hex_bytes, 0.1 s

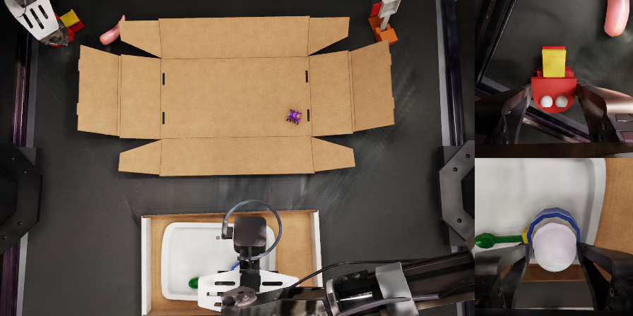R 16 663 -139, -1 100 0, 100 1 1, 45. L -360 695 340, 0 100 0, 54 0 -84, 50. Camera 717, 0 99 12, 100 0 0

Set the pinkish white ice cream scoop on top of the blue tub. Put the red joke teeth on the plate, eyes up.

8008008008008008002767FA80677D800800800E5C
